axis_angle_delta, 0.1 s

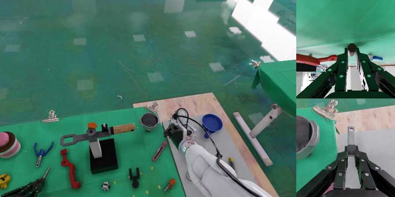R 625 -300 58, 75 -10 -66, -14 -99 -1, 13. L 491 251 17, 71 -29 -64, 38 93 -1, 14. Camera 220 -48 763, 63 -19 -75, -20 -98 7

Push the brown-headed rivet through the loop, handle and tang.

right position: 0.0 0.0 0.0; rotation: -0.47 0.76 -0.44 0.1; gripper: 0.0
left position: 0.0 0.0 1.6; rotation: 0.82 0.44 0.37 0.1; gripper: 0.1
